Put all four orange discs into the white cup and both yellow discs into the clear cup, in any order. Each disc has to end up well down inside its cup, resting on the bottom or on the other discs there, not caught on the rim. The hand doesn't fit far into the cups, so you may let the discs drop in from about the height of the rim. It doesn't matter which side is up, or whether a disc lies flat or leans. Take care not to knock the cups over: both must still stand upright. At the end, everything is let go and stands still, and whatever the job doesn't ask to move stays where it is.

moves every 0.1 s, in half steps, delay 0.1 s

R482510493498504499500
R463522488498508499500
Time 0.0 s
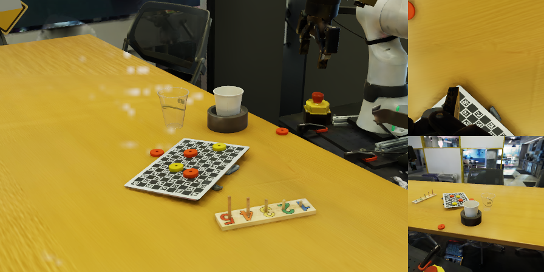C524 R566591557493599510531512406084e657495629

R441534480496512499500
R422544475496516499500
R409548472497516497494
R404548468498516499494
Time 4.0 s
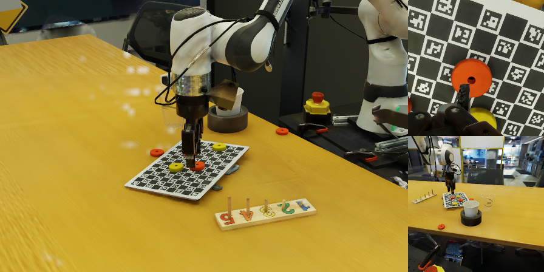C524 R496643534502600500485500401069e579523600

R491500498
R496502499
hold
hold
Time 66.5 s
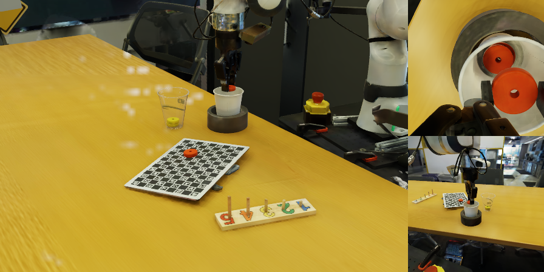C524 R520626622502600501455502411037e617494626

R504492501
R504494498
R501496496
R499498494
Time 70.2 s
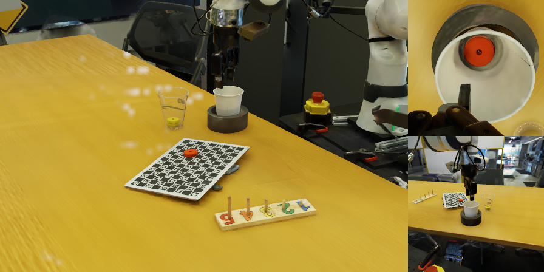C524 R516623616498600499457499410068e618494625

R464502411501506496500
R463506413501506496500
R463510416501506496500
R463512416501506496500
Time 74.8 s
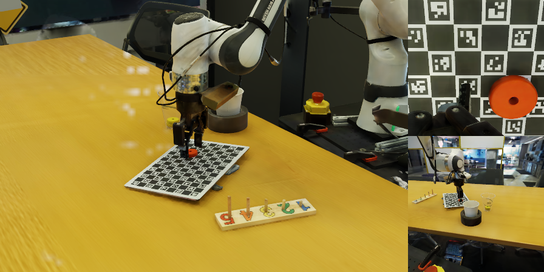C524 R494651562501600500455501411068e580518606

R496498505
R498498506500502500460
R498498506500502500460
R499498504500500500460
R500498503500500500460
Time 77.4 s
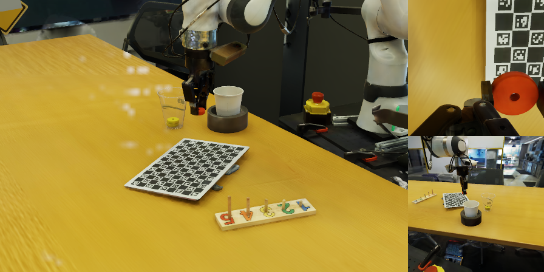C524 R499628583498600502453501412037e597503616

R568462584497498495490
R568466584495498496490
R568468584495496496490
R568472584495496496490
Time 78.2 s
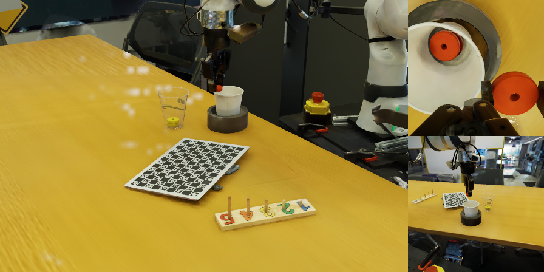C524 R511622609500600502453502412037e613496623

R544496544496496499490
R539502534496496499490
R533506529
R527506527
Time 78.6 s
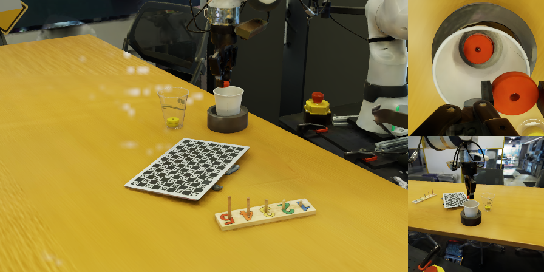C524 R516622617501600502454502411037e618494625

R522504523
R519506518
R515508513
R514512509
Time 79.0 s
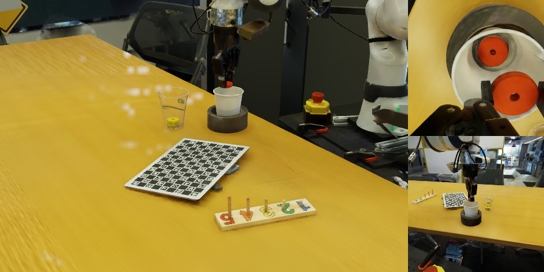C524 R518623621501600502454502411037e618494626

R514514509
R512514507
R511510506
R507506504
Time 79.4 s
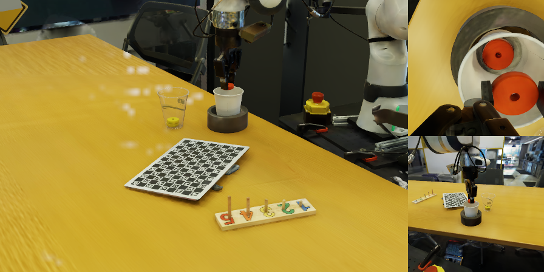C524 R520625622501600502454502411037e618494626

R506502502
R504502501
R504502501
R504500501
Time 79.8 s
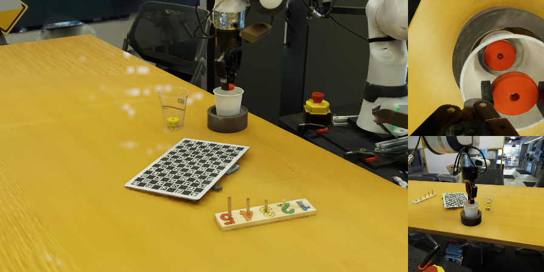C524 R520626622501600502454502411037e618494626

hold
hold
R503498497
R501498496
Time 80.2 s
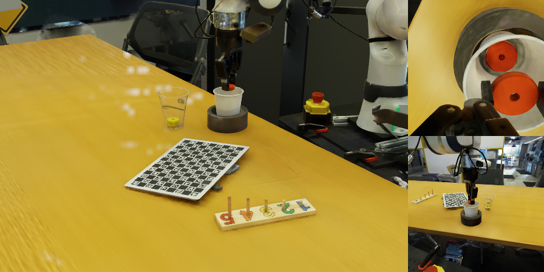C524 R520626623501600500455501411037e618494626

R501498496
R503498497
R501498498
hold
hold
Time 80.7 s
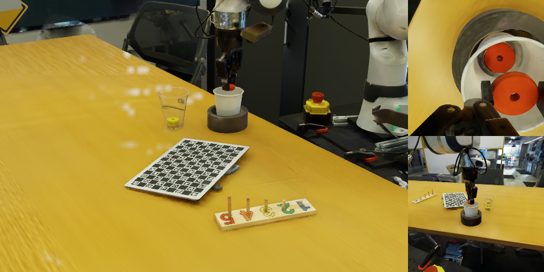C524 R520626622500600500455500411037e619494626

hold
hold
R500500500500502500531
R500500500500502500531
R500500500500502500531
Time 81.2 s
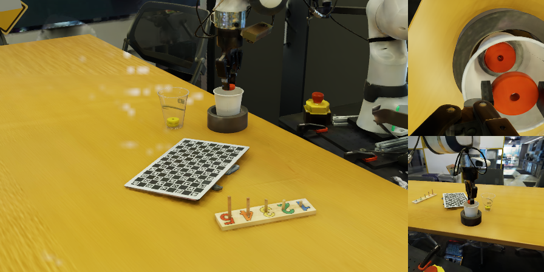C524 R520626622500600500455500411041e619494626

R500500500500500500524
R500500500500500500515
R500500500500500500506
hold
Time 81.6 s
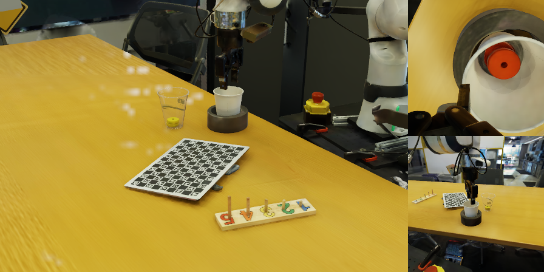C524 R520626622500600500455500411068e619494626

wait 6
R500484500500500500508
R500468500500500500508
R501444498500500500515
R503424500498500499508
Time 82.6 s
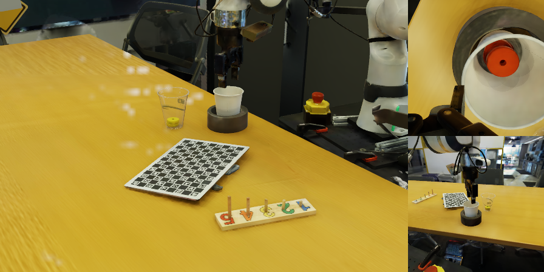C524 R520624622500600500455500411077e620494626

R501418498500500497507
R501418498
R500432500
R500446500
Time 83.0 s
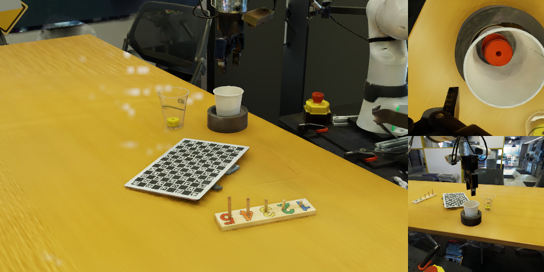C524 R520613622499600500454499411084e627493626

R500468500
R498484499
R498494499
R497496500
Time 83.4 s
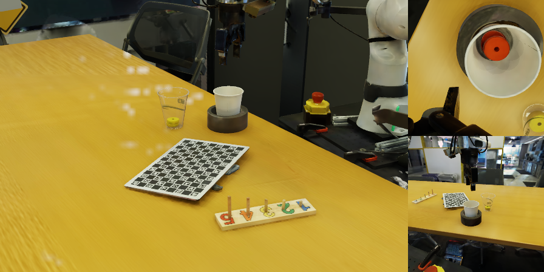C524 R521608622498600500454499411084e631492627

R497498500
R497496500
R496498499
R493498499
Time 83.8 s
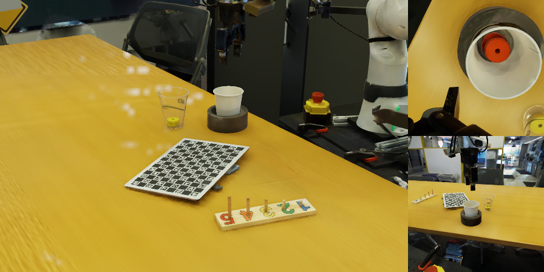C524 R521608622500600500454500411084e631492627

R493502499
R496504499
R496506499
R498506499
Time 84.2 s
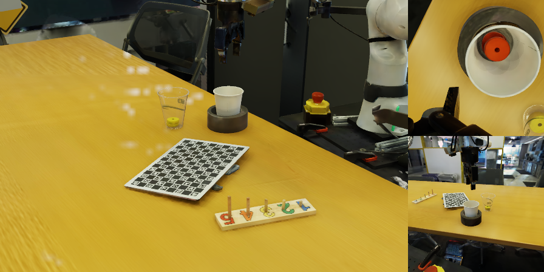C524 R521608622500600500454500411084e630492626

hold
hold
hold
hold
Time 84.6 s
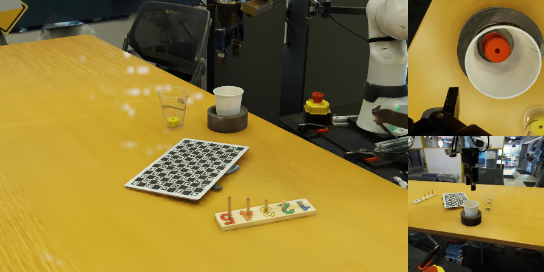C524 R520608622501600500454500411084e629492626

hold
hold
hold
hold
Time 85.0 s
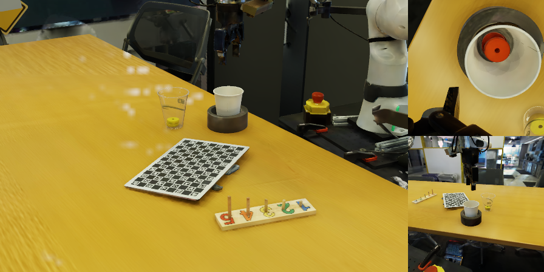C524 R520608622501600500455500411084e629492626

hold
hold
hold
hold
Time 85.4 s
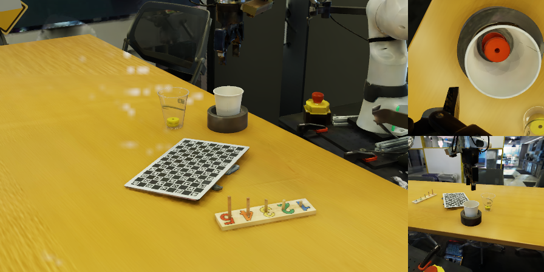C524 R520608622501600500455500411084e629492626

hold
hold
hold
hold
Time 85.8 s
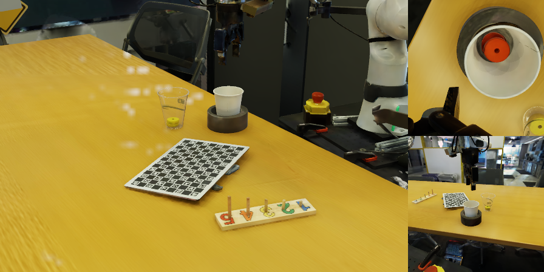C524 R520608622501600500455500411084e629492626

done
